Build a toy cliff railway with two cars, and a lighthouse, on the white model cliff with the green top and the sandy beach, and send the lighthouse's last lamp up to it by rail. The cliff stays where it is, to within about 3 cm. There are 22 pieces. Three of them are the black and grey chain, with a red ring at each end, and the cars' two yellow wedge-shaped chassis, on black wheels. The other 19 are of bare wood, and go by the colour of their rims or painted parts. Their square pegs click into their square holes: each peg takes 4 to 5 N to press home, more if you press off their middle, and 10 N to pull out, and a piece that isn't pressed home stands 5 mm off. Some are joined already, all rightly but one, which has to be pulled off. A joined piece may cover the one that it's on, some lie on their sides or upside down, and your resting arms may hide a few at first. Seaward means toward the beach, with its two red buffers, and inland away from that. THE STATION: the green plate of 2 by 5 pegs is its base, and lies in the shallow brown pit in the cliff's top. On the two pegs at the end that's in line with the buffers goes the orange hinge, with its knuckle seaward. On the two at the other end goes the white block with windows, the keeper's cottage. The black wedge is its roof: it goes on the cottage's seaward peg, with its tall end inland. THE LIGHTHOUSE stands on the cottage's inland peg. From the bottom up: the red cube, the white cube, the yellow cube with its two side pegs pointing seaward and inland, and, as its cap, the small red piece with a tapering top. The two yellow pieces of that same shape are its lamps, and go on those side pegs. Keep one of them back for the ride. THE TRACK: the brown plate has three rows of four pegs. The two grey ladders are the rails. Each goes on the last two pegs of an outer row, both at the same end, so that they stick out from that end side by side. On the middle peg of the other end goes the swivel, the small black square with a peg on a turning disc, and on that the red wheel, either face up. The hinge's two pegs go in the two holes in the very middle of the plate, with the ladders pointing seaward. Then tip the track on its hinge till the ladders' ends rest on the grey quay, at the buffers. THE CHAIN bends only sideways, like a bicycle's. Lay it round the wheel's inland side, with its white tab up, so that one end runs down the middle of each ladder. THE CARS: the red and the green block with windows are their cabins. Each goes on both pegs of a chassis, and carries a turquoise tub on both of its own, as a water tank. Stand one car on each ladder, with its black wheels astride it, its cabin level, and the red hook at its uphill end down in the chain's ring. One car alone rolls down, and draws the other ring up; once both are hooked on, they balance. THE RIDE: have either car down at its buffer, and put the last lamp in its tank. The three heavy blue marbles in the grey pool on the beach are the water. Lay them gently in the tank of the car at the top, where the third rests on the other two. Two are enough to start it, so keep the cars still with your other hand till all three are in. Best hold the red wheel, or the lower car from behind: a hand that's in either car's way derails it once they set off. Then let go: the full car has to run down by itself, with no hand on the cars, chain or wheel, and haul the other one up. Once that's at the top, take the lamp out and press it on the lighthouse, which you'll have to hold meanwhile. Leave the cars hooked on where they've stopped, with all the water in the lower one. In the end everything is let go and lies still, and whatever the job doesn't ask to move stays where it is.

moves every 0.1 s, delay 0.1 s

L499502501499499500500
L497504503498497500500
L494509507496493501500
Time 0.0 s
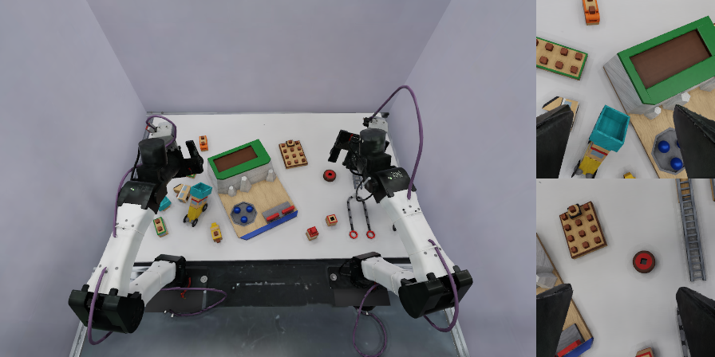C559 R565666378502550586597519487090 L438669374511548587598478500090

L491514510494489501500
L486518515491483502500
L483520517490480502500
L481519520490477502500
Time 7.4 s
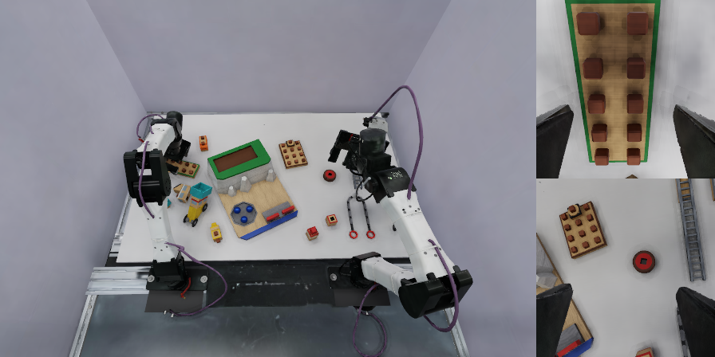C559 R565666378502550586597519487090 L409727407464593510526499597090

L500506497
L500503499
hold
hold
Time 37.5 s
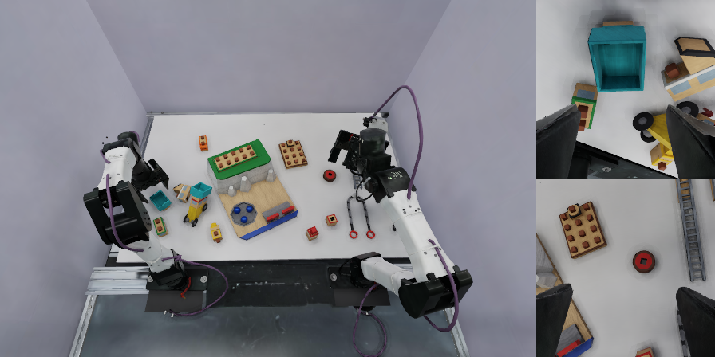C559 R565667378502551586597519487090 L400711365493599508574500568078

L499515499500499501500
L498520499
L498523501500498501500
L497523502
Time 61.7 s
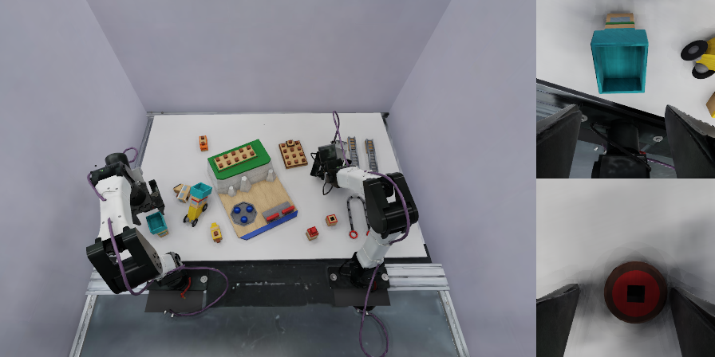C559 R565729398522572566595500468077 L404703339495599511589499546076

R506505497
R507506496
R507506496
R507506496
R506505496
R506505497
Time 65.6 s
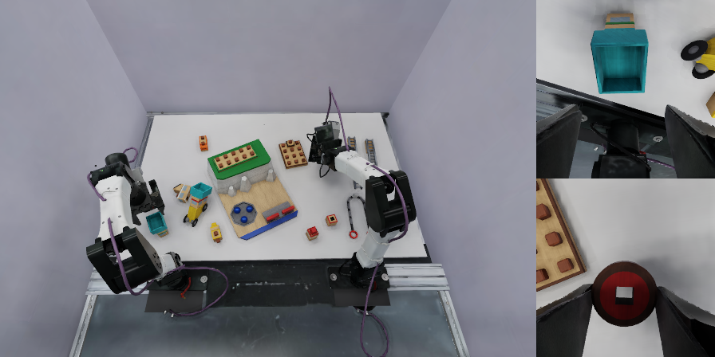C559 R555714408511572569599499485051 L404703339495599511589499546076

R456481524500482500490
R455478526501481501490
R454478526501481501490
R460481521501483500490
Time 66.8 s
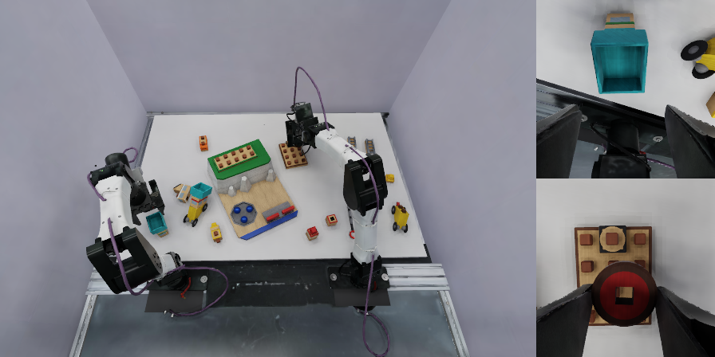C559 R532710426488574567598499520051 L404703339495599511589499546076

R479484505501493501490
R482486503501494501490
R482486503501494501490
R481486503502495501490
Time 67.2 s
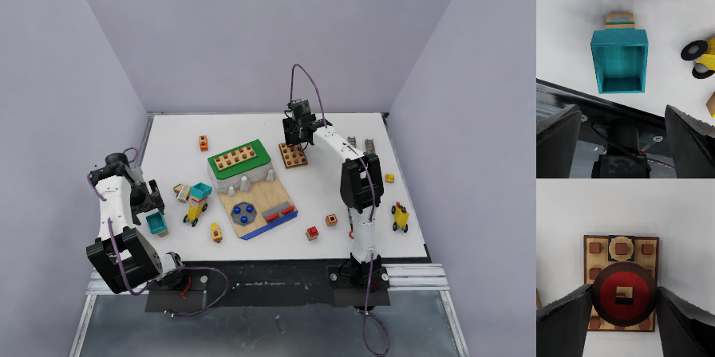C559 R530709428485574566597499524051 L404703339495599511589499546076

R482485503502495501490
R484485501502496501490
R486486500502497501490
R488486500502497502490
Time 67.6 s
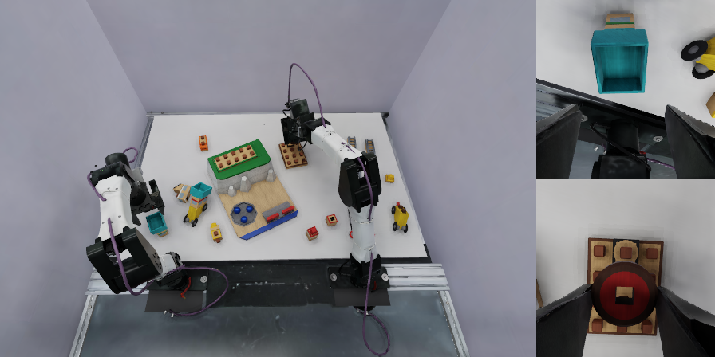C559 R528709429484574565597498526051 L404703339495599511589499546076

R488485500502497502490
R487486500502497502490
R488485500502498502490
R488485500502498502490
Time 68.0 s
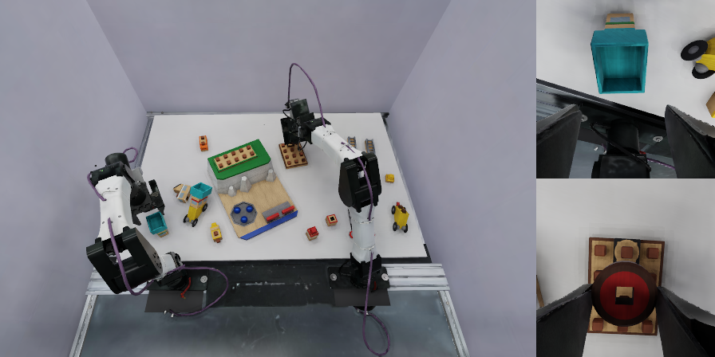C559 R528709428484574565597498526051 L404703339495599511589499546076

R488485500502498502490
R488485501502498502490
R488485501502498502490
R488485501502498502490
R488485501503498502490
R488486501502498502490
R489487500502498502490
R490488500502498501490
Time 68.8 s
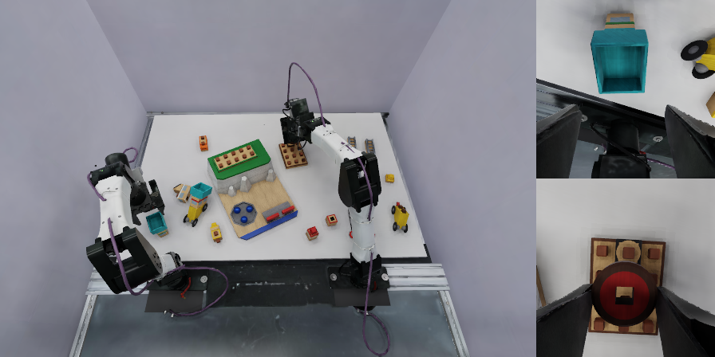C559 R527708428483574565596499526051 L404703339495599511589499546076

R491490500
R491490500
R492490500
R492490500
R492490500
R492490500
R492490500
R492490500
R493491501
R495493501
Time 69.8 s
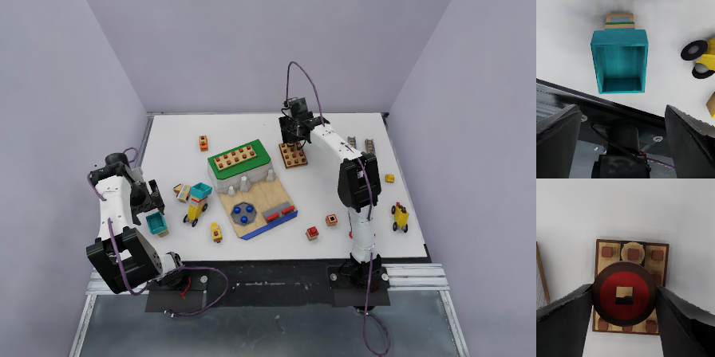C559 R526707428482574565596499527051 L404703339495599511589499546076

R499496500
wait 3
R501501501
R502502502
R502506505
R502510508501501501490
R503516512
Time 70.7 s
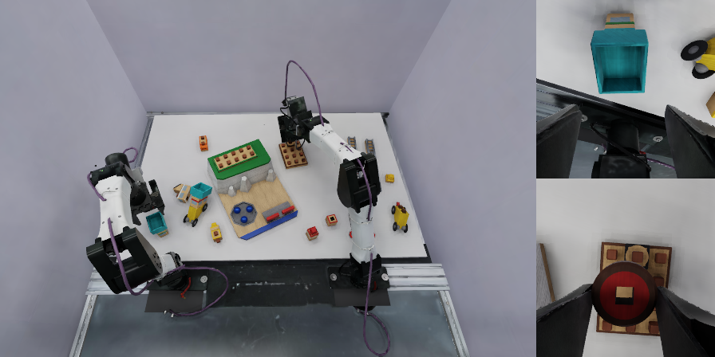C559 R525706429482573566596499528051 L404703339495599511589499546076

R503518515
R504519517503501501490
R504516516503501501490
R505512516504501502490
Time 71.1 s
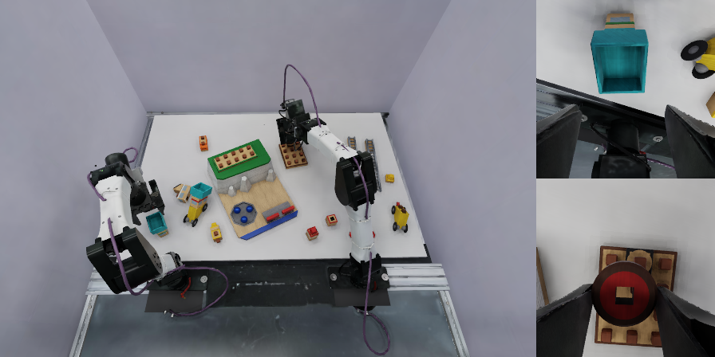C559 R524711430482574565596499529051 L404703339495599511589499546076

R506508513503502502490
R507508512503502502490
R508510511
R508512511
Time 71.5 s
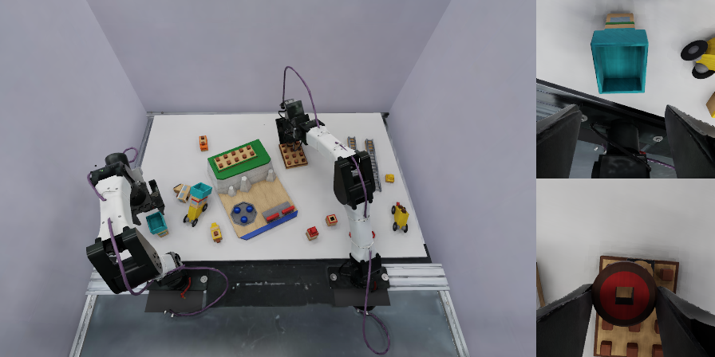C559 R523713432481572567596499529051 L404703339495599511589499546076

R509513510
R509513510
R509510509
R508507509
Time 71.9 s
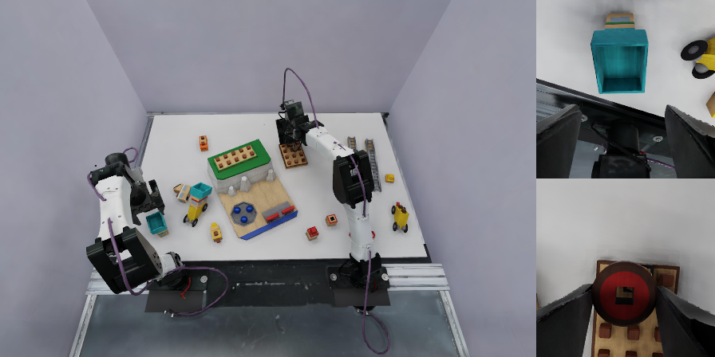C559 R523716434481572567596499528051 L404703339495599511589499546076

R507504508
R507502508
R507502508
R507502507
R507502507
R507502507
R507502507
R507502507
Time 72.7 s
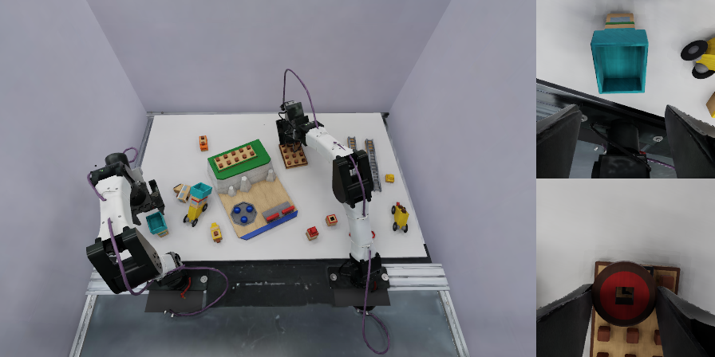C559 R524716434481572567596499528051 L404703339495599511589499546076

R507502506
R505503504
R502503501
R500503499
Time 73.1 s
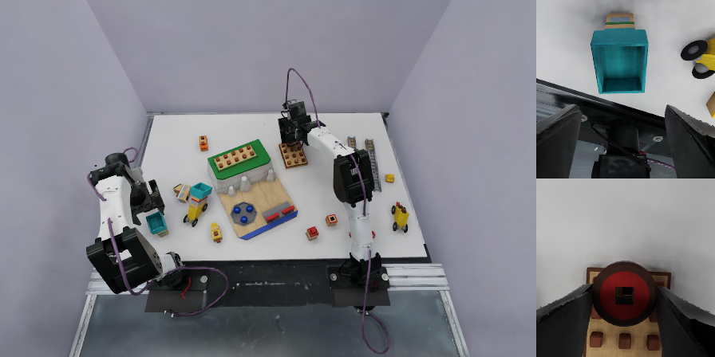C559 R526716436481571568596500527051 L404703339495599511589499546076

R499503499
R499503498
R499503498
R499503498
R499503498
R499503498
R499503498
R499503498
R499503498
R499503498
R500503498
R500503498
R502503499
R504504499
R504504499
R504504499
R505504499
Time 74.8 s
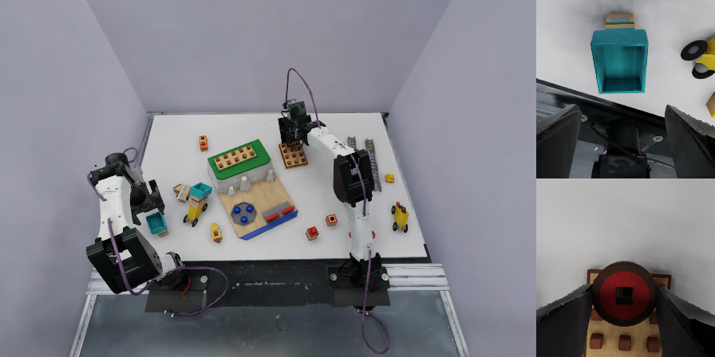C559 R525716437481570569596500527051 L404703339495599511589499546076

R505505498
R505505498
R505505498
R504504498
R504503499
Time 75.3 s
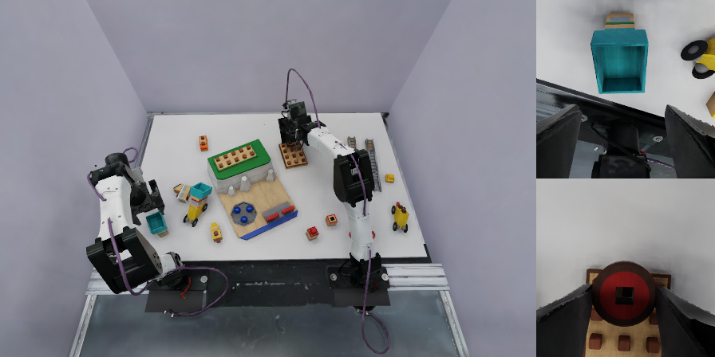C559 R525716437480570569596500528051 L404703339495599511589499546076

R504503499
R503502499
R503502499
R502502499
R503502499
R502502499
R502502498
R502502498
R502502498
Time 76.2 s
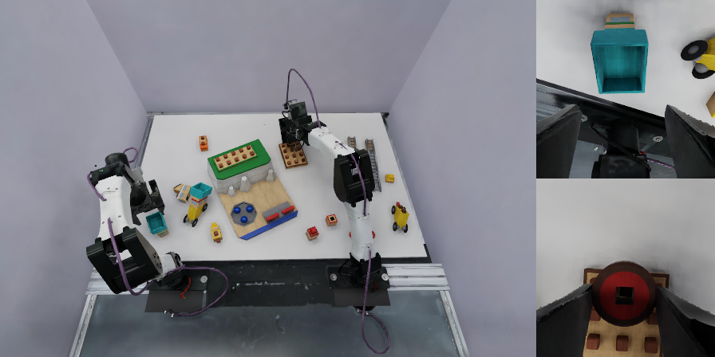C559 R526717437481570568596500527051 L404703339495599511589499546076

hold
hold
hold
hold
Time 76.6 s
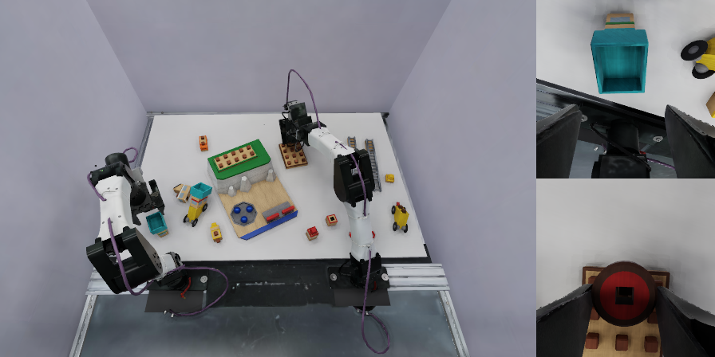C559 R526718436481571568596500527051 L404703339495599511589499546076

R500497500
R500497500
R500497500
R499497500
R500498500
R500499500
R500502500
R500504500499500500490
R500505500
R500507500
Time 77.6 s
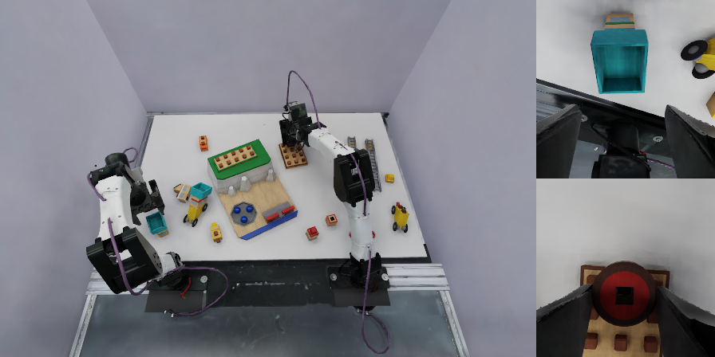C559 R527719436481571568596500527051 L404703339495599511589499546076

R500508500498500499490
R500510500
R500510500
R500509500
